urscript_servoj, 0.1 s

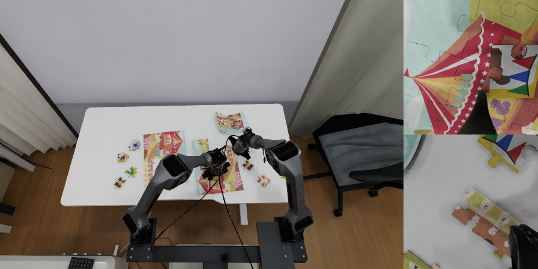R joints 25 124 -70 -1 25 76, 383 -127 43, 21 10 -97, -74 -63 -22, 0. L joints -52 132 -82 5 44 -82, 259 -14 25, 1 0 -100, 45 -89 0, 53. Camera -142 33 1144, 50 2 -87, -1 -100 -2
servoj([0.4376, 2.1662, -1.2232, -0.0233, 0.4383, 1.3279]) # right
rq_move(255) # right
servoj([-0.8994, 2.3046, -1.4258, 0.0935, 0.7615, -1.4304]) # left
rq_move(119) # left

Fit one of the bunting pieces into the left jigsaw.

servoj([-0.8987, 2.3118, -1.4311, 0.0917, 0.7572, -1.4229]) # left
rq_move(116) # left
